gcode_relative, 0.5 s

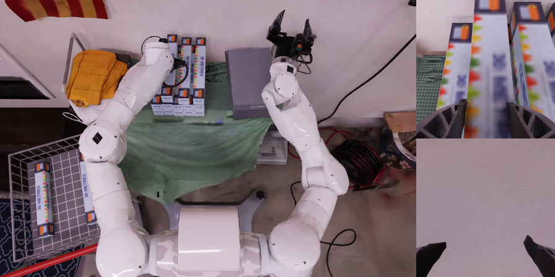R 690 -270 379, 95 -25 16, -20 -94 -29, 88. L 696 160 143, 57 -1 -82, -1 -100 0, 37. Camera 18 1 1024, 38 0 -93, 0 -100 0

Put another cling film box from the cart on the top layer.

T2 G91 G1 X0.5 Y-0.8 Z-11.5 A0.1 B0.0 C0.0 S0.0
